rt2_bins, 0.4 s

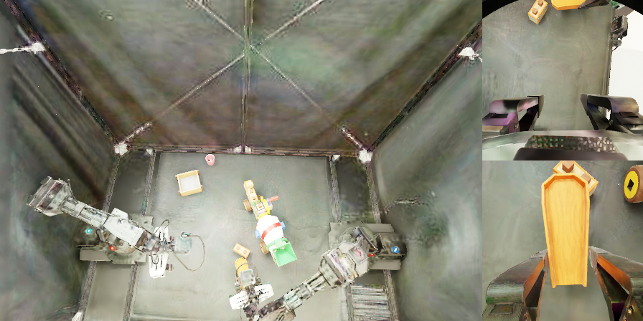R -152 -23 79, 58 18 -80, 33 -94 2, 39. L -101 232 230, -12 -28 -95, -99 -8 15, 51. Camera -219 11 1244, 44 0 -90, 3 -100 2

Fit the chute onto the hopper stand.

0 123 91 141 132 118 107 255 128 128 128 128 128 128 0
